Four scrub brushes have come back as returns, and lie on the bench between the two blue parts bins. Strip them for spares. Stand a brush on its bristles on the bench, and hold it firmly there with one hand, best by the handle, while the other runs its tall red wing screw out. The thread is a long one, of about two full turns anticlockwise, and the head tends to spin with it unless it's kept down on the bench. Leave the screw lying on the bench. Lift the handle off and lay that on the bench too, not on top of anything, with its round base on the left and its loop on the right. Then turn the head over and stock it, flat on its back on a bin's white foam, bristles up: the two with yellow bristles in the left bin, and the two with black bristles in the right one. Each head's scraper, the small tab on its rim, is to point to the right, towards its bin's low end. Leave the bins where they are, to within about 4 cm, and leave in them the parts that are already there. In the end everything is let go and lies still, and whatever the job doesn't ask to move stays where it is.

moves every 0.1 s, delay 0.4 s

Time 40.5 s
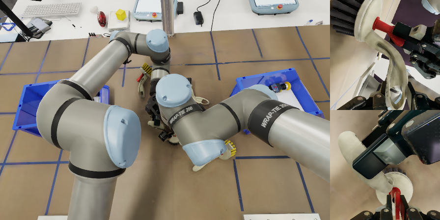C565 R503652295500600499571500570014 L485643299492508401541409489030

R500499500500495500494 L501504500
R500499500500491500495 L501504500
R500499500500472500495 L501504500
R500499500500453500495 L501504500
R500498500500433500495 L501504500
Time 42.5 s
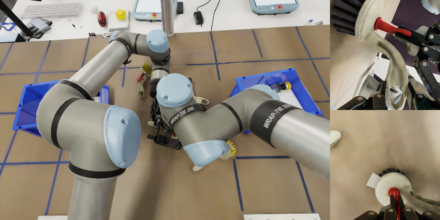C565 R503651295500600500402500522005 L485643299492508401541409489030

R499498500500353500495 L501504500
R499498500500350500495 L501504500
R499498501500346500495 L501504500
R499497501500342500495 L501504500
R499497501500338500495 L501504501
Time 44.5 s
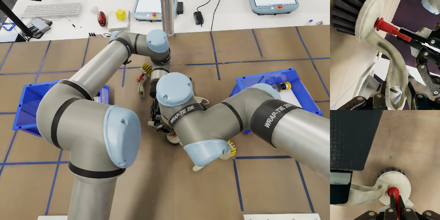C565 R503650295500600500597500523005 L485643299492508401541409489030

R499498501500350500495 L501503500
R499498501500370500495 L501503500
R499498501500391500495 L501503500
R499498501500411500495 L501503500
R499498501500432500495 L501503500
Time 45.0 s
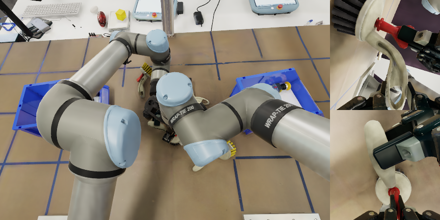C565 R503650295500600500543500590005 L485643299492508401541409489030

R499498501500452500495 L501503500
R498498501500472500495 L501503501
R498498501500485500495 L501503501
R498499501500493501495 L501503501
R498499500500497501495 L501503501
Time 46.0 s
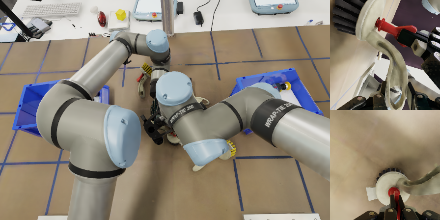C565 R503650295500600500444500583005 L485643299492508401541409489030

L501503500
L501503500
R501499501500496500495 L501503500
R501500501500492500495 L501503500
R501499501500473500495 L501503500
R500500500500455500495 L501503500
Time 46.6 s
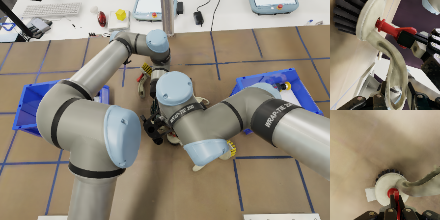C565 R503650295500600500444500583005 L485644299492508401541409489030

R500499500500435500495 L501503500
R500499500500420500495 L501503500
R500499500500411500495 L501503500
R500499500501405500495 L501503500
R500500501501402500495 L501503500
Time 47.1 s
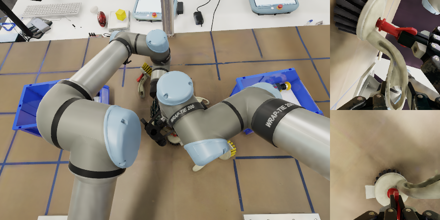C565 R503650295500600500429500571005 L485644299492508401541409489030

R500500501501398500495 L501503500
R500500501501394500495 L501503500
R500500501501391500495 L501503500
R500500500500387500495 L501503500
R500500500500384499495 L501503500
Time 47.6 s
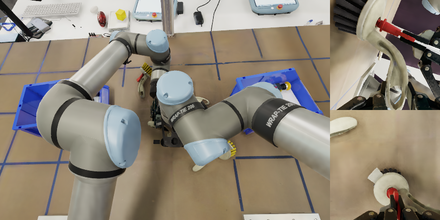C565 R503649295500600499401500485005 L485644299492508401541409489030

R500500500500380499495 L501502500
R500500500500377499495 L501502500
R500499500500373499495 L501502500
R500499500500370500495 L501503500
R500499500500366500495 L501503500
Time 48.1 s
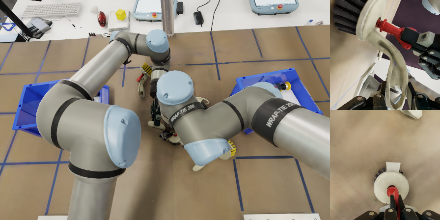C565 R503649295500600500442500419005 L485644299492508401541409489030

R499499500500363500495 L501503500
R499499500500359500495 L501503500
R499499500500356500495 L501503500
R500500500500361500495 L501503500
R500500500500366500495 L501502500
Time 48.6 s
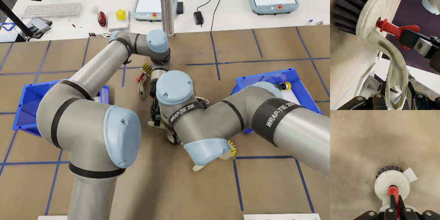C565 R503649295500600500526500403005 L485644299492508401541409489030

R500499500500385500495 L501502500
R500499499500404500495 L501502500
R500494499500424499495 L501502500
R500490499500444499495 L501502500
R500484500500464499495 L501501500
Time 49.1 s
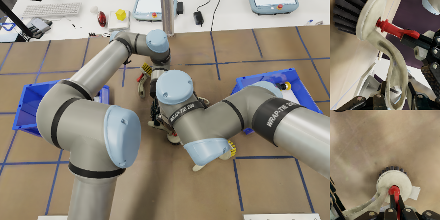C565 R503649295500600500591500459005 L485644299492508401541409489030

R500481500500480500495 L501499500
R500483500500490500495
R500487499500495500495
R501493499
R501497499
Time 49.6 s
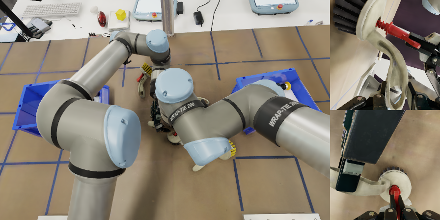C565 R503646295500600500596500527005 L485644299492508401541409489030

hold
hold
hold
hold
R501494499 L500492500
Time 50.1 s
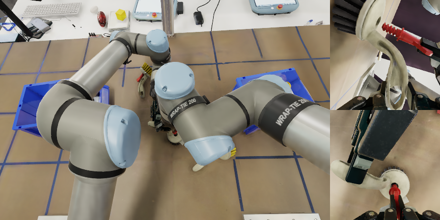C565 R503642295499600501595500533005 L485644299492508401541409489030

R500486500 L500485500
R502477499499504499495 L497475496502500504490
R504470498500508498495 L495466493503500507490
R515472493501525495495 L483462475512499523490
R525477488502542492495 L471460459519499537490
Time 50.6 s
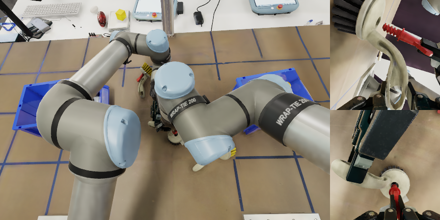C565 R503642295500600500594500533005 L485643299492508401541409489030

R537481482504561489495 L457461443529495554490
R545484478506575487495 L447461432536491566490
R551487474510584486495 L440469430542485573490
R554489473513589485495 L437475432546479576490
R556490473517592485495 L435489442549472575490
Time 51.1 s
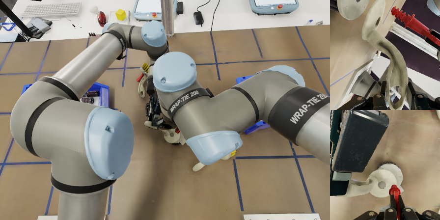C565 R506635294504600500599496515005 L482634294490516402555418482030

R558492472520594484495 L434500451552467573490
R559494471524596484495 L433517466554460570490
R561496470528597483495 L432530478556455566490
R563499470532599483495 L432547494557449561490
R564501469536600482495 L432560506558445556490
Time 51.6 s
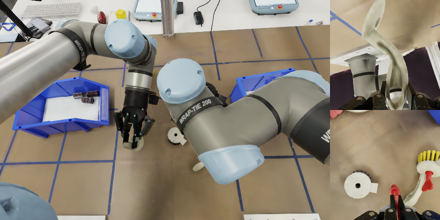C565 R520631287518598500577486438005 L465624275481547414595488472030

R566505468541602482495 L433572519558441549490
R568508467545603482495 L434580528558439543490
R569512467551604482495 L443577529551446533490
R571515466555605481495 L451572527544453525490
R573519465560605481495 L466560519531467516490
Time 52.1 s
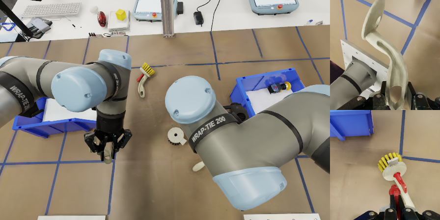C565 R535630279534594500502499400005 L445635270473576441580552531030

R574523464565606481495 L477550511520479510490
R576527463571606481495 L487540505511488505490
R578530462576606480495 L492534501505494503490
R579534461581605480495 L495525500502497501518
R581538460586605479495 L497518499500499501518
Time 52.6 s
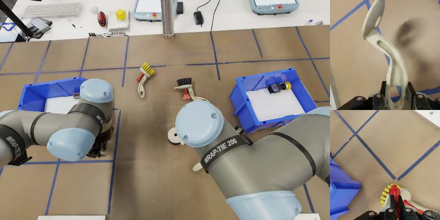C565 R550632272548588500434536434005 L430657279469590469531540586030

R583541460592604479495 L498511499500499501518
R584544459597603479495 L498507498499500500518
R581546460596596480495 L498504498499500500516
R577546461594590480495 L498503498
R566548466582575483495 L499501498
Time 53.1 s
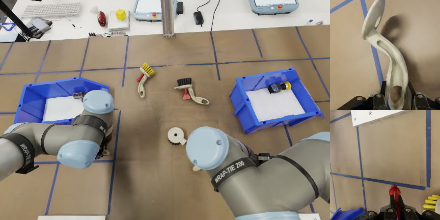C565 R565638265561579500422560515005 L428666280469591474523534591031

R555549471569562485495 L499499499
R543548477555547488495 L503486502
R531544482540534491495 L506474504
R520535488526521494495 L509458509
R511525492514511497495 L513446511
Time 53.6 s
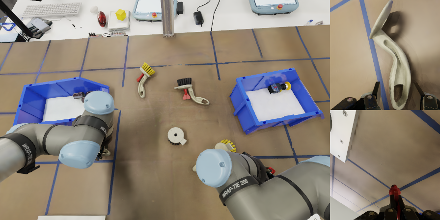C565 R580646258573569501464537585005 L428667280469591473523535591048

R505515496507505499495 L511451510
R503509498503502499495 L510459508
R501505499 L507473505
R501502499 L504483503
L502491502
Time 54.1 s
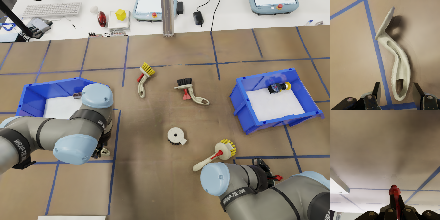C565 R589658253579561501498502600005 L429659281469591472523535591048

L501495501
L501497501
L501497501
L501498501
hold
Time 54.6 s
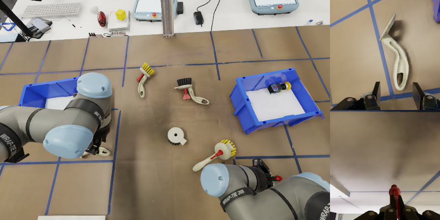C565 R589659253579561501499500600005 L431651283469591472523535591048

hold
hold
hold
hold
R500500500500500501523 L503496500500500500540
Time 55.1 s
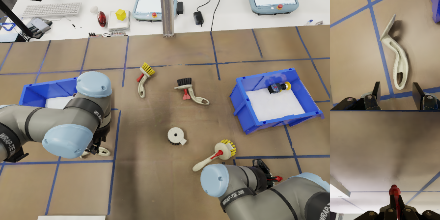C565 R589660253580561501499500600005 L431650283469591473523535591048

R500500500500500501523 L507492501501501499540
R500500500500500501523 L523473504501504496540
R500500500500501500523 L538455507502507493540
R499499500500501500516 L555439510503510490529
R498497500 L567429512504512488513
R488485500500500500540 L575432513505514487500
R479473500500500500540 L580437513506515487500
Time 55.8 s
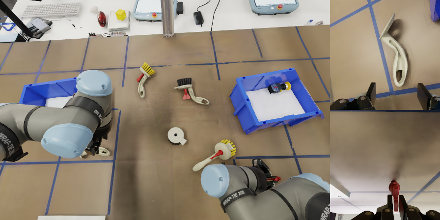C565 R589660253579561501499500600020 L433648284470591474524534591069

R469461503500503502540 L582454513506515487500
R462453505499507503540 L583469513506516487500
R457451516497521509540 L584491514506516487500
R454451527495535515535 L584510514507516487500
R451451538492551519522 L584532515507516488500
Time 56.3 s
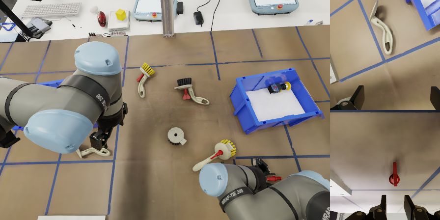C565 R587657253579561500500500600033 L453629287478596481539527588090

R448450547489562521522 L584549514508516488500
R446450553484570520515 L581563514508515489500
R444449557481574518500 L578574512507515489500
R443448560476575514500 L563565509506512492500
R442447562472575511500 L549554506504510494500
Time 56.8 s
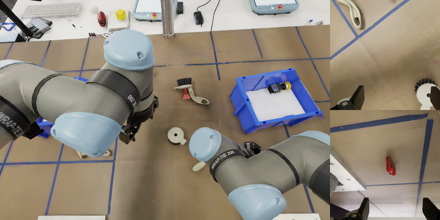C565 R574643259569569478526505597080 L478627292489599491556514582090

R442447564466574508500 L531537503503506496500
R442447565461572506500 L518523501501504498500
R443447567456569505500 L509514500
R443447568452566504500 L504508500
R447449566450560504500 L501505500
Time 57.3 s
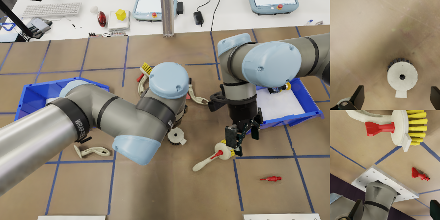C565 R557628275518567428581531549090 L500645295498600499568502574090

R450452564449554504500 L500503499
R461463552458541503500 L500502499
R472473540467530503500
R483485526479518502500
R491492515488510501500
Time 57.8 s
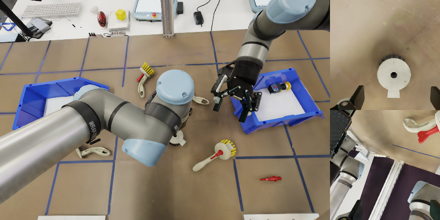C565 R539612293455529415586540468090 L503649296500600500570500572090

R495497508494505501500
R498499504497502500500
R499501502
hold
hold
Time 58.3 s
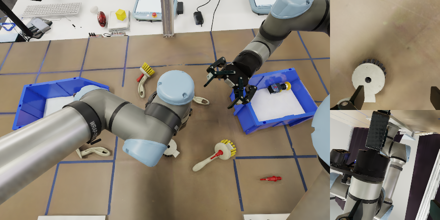C565 R531603305431502428570527434090 L503649295500600500570501572090

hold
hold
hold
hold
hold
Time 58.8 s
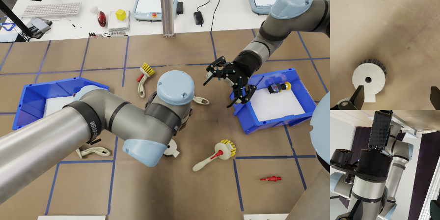C565 R531603305430500429569526432090 L503649295499600499570501572090

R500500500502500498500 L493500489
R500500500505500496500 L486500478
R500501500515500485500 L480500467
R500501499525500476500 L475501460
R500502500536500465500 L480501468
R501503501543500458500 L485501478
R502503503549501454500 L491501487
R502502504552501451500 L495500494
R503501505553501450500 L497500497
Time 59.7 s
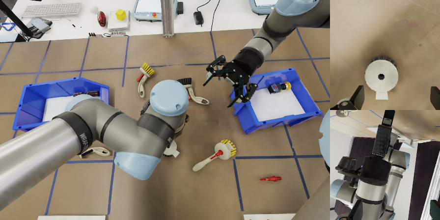C565 R531604305431515429572525435090 L499649288500600499570501572090

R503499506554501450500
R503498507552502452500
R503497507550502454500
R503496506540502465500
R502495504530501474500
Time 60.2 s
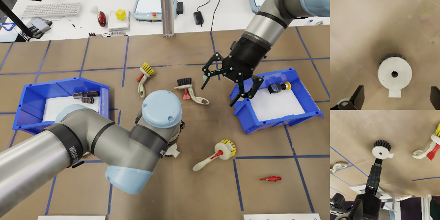C565 R532607305455575451583516447090 L496649284500600499570501572090

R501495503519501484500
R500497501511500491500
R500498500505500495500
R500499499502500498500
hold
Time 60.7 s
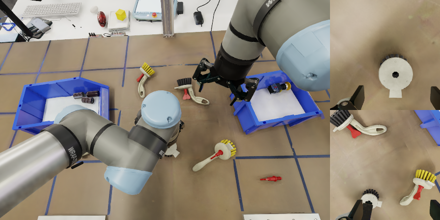C565 R533607307494600493587501450090 L496649284500600500570501572090

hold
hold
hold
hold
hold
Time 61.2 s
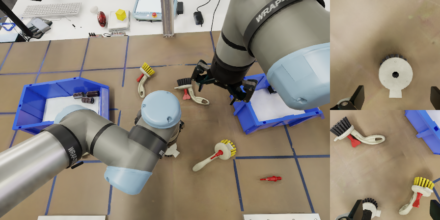C565 R533606307500600499587500450090 L496649284500600500570501572090

R500500500498500502500 L500504500
R500500500496500504500 L501508500
R499500499487500513500 L501522501
R498500500478500522500 L501536500
R498500499467500532500 L501544500
R497498499459500540500 L501547499
R497496499454501545500 L500541499
R497495499452502548500 L500534499
R497493500451502549500 L500524499
R498492502450502550500 L500517499
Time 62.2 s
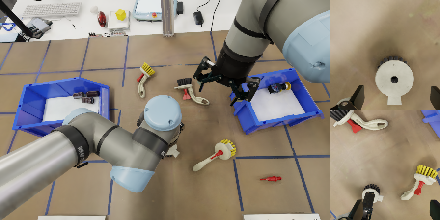C565 R532606306484597482587505451090 L496656285500600500570501572090

R498492503451502549500 L500511499500499500460
R499492504452502548500 L499506499500499500460
R500494504459502540500 L499504499500500500460
R500495505467502532500 L499502499
R501497504478502521500 L499501499500500500460
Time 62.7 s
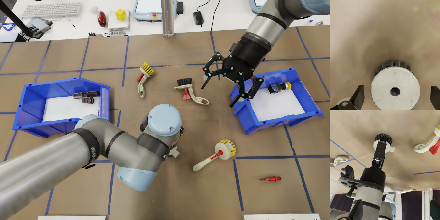C565 R531605304444558441581520444090 L497666285500600500570501572090

R501499504487502512500 L500500498500500500460
R501500503493501506500 L499495497500500500460
R501501502496500503500 L499492498500500500460
L500474498
L500456499
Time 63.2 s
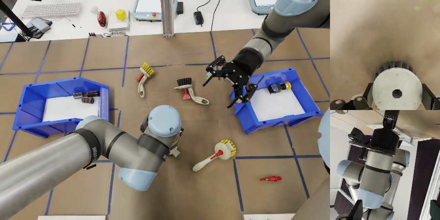C565 R531603305430506429570526434090 L497667285500600500569500572067

L505447502507501494490
L510443504512503489490
L518439508524505478490
L525436511533508470490
L530430515542509464490
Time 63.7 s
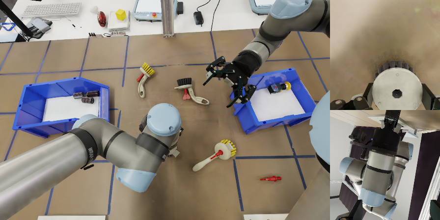C565 R531603305430500429569526432090 L496662284500600500569501572067

L534425516548510460490
L535421516552510459490
L535418515554510459490
L535416514556509459490
L535414513558508459490
